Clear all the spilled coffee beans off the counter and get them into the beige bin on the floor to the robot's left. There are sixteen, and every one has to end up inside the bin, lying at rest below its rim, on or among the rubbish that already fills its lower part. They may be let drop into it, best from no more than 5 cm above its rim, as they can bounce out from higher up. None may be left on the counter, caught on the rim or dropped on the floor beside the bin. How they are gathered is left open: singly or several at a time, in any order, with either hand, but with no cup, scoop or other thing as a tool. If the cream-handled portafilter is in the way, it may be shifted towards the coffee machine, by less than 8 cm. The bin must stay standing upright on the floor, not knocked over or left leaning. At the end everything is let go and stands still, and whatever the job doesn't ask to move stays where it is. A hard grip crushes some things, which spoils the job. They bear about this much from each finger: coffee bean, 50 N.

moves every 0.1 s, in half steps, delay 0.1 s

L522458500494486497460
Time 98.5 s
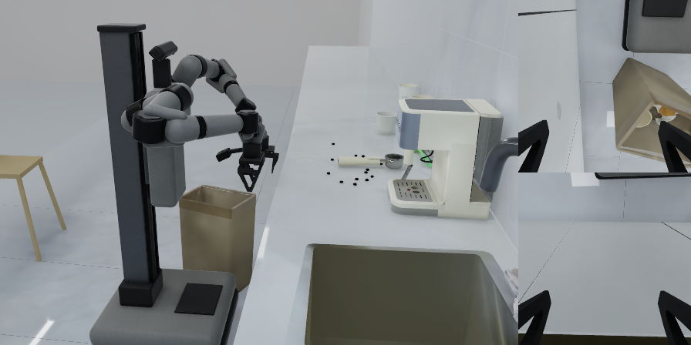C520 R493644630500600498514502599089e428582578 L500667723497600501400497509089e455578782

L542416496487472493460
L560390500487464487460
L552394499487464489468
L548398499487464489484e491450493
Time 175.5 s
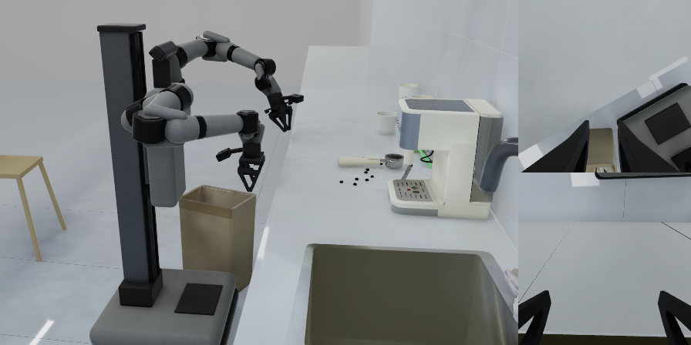C520 R493644630500600498514502599089e428582578 L528623719536590477440504420023e449553773

L628484438502514480500e594534460
L638486419498514478500e603546447
L641490403494514479500e606558437
L636498393488510481500e603570427
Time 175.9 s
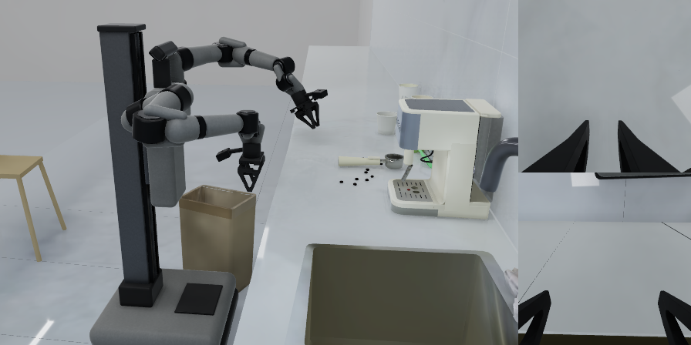C520 R493644630500600498514502599089e428582578 L555618709550583476436517425023e466559765

L625508390484506486500e594578420
L606526394481502492500e581582413
L586542402480500500500e565580413
L565558413479498506500e552576416
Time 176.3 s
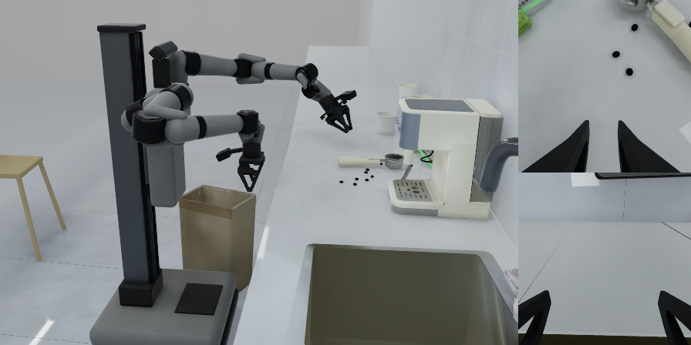C520 R493644630500600498514502599089e428582578 L581618692559574468437517424023e483573750

L544566425479496510500e536568424
L524570437483496512500e526558437
L511560453487496511500e515542450
L503538468491498507500e509526469
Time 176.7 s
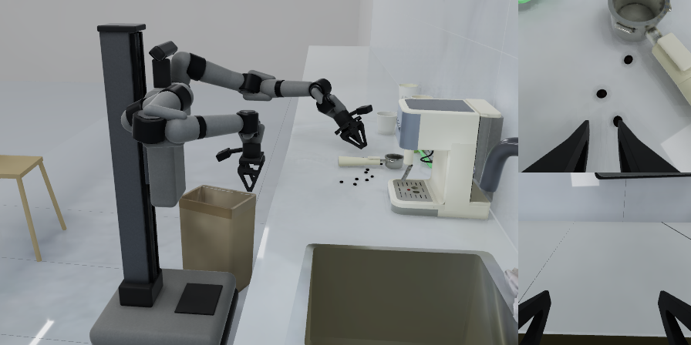C520 R493644630500600498514502599089e428582578 L591629680557573462440505420023e490585737

L500514482494500505500e503510486
L501500494
L502496498
L500498496
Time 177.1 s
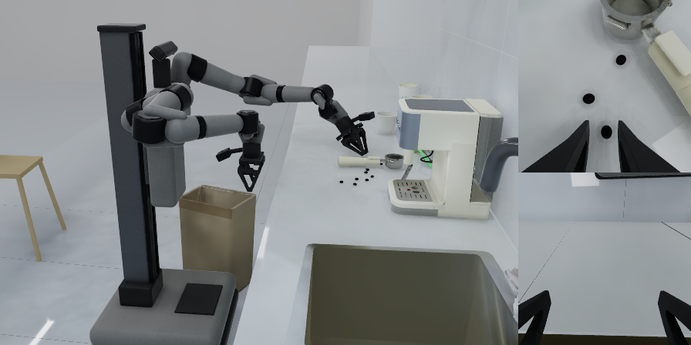C520 R493644630500600498514502599089e428582578 L591633677555574460441501419023e491587733

L500498496
hold
hold
hold
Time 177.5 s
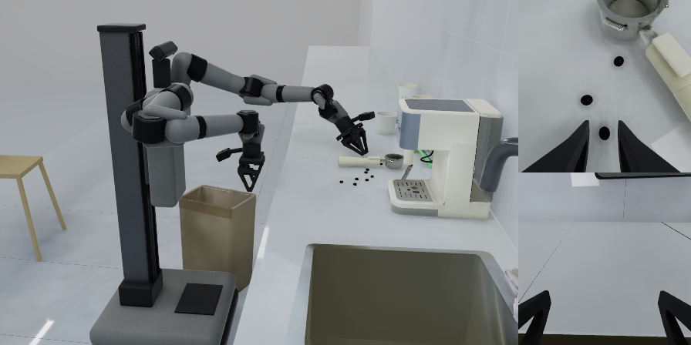C520 R493644630500600498514502599089e428582578 L591633677555573460440501420023e491588733

hold
L498508500
L498516498
L500520498
L500522500
L502518498
L500518500
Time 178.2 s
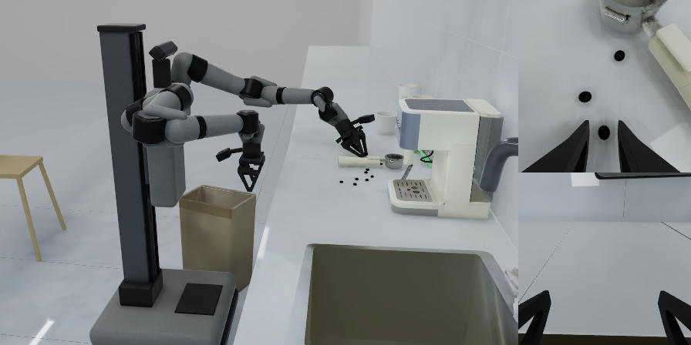C520 R493644630500600498514502599089e428582578 L591635677554574460440500420023e491589733

L500512500502500498483
L500508498502500498483
L500506498500500500491
L500506500
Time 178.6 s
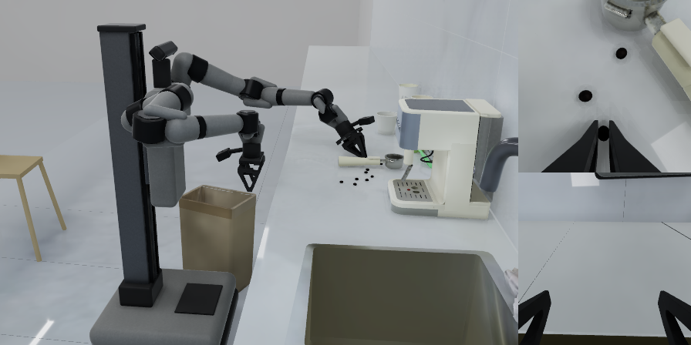C520 R493644630500600498514502599089e428582578 L591637677555573460441500420009e491590733

L498506498
L500506500
L492474503
L485442508
L456416525
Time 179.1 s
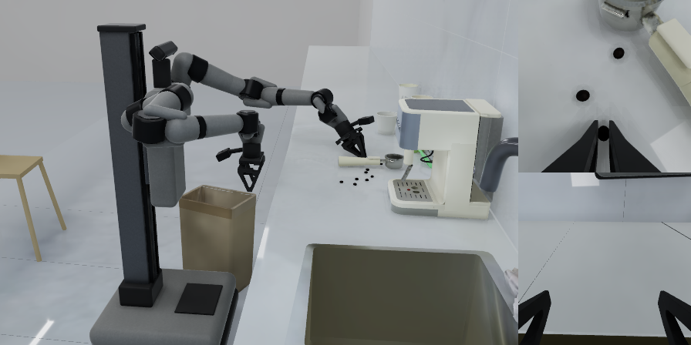C520 R493644630500600498514502599089e428582578 L590636677554574459440499420009e491589735

L434406541
L456440537
L491482527
L503500510
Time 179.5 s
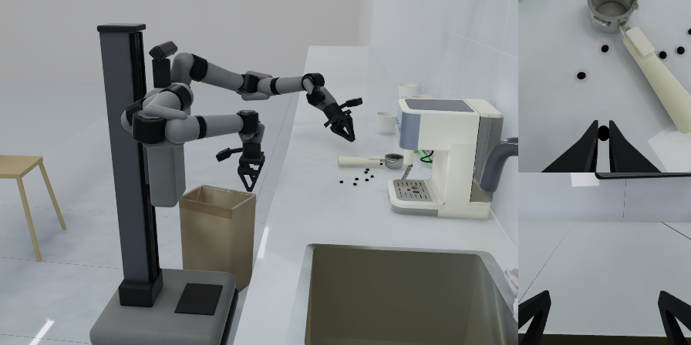C520 R493644630500600498514502599089e428582578 L580622681555573459440500420009e488587746

hold
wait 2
L492496505504504500500e497494506
L473492513514512499500e490476519
L443490528526522501500e478452539
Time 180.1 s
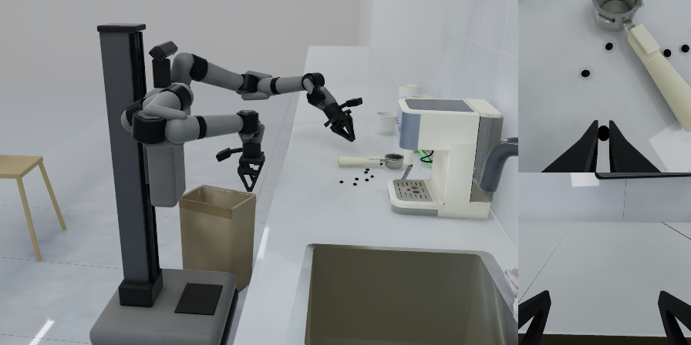C520 R493644630500600498514502599089e428582578 L579623682553574460439501421009e487585747

L413486551537528504500e461426554
L386486580543530510500e445408566
L357506612548526521500e425402572
L331520638548518531500e407404572
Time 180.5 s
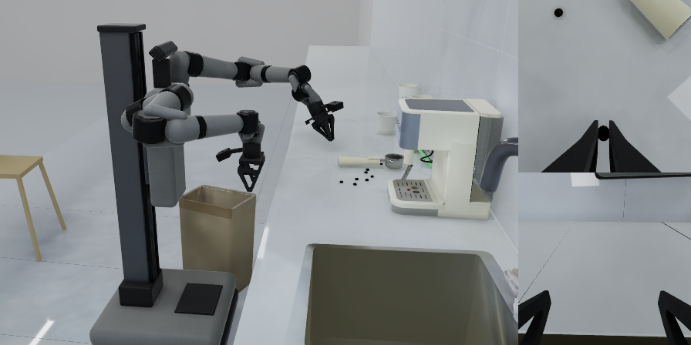C520 R493644630500600498514502599089e428582578 L559625693540587473424515437009e479573757

L315522650544512536500e392408568
L304518647534504541500e382420561
L308512627526496539500e383438551
L327504597518492534500e394454539
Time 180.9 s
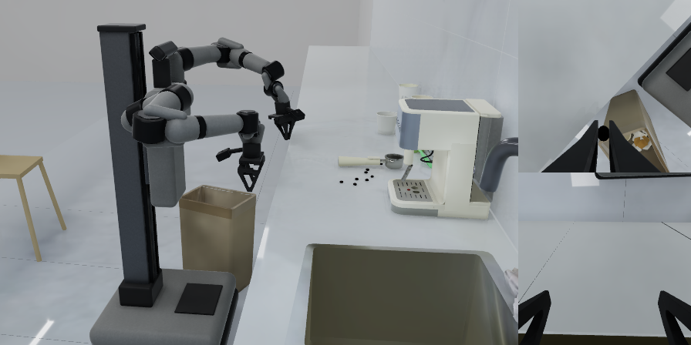C520 R493644630500600498514502599089e428582578 L521632721512599497416509447009e460557769

L360502563509494527500e414470527
L413496533504496516500e443484516
L465494512501498506500e475492507
L492496501
